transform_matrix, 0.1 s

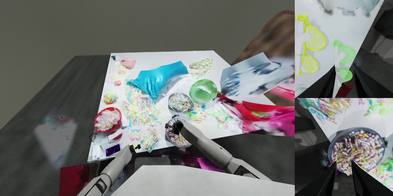R 394 -209 262, 0 0 -100, 95 -31 1, 36. L 235 240 16, 0 -1 -100, -90 -44 1, 39. Base. Camera 159 59 1157, 60 1 -80, 0 -100 -1
right matrix: 0.311 0.950 0.004 0.394 0.950 -0.311 -0.005 -0.209 -0.003 0.005 -1.000 0.262; gripper: 0.036
left matrix: 0.442 -0.897 -0.005 0.235 -0.897 -0.442 -0.007 0.240 0.004 0.007 -1.000 0.016; gripper: 0.039
base: 0.000 0.000 0.000

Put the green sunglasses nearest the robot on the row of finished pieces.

right matrix: 0.312 0.950 0.006 0.394 0.950 -0.312 -0.006 -0.209 -0.004 0.007 -1.000 0.262
left matrix: 0.445 -0.895 -0.011 0.236 -0.895 -0.445 -0.005 0.238 -0.001 0.012 -1.000 0.025; gripper: 0.000
base: 0.000 0.000 -0.001
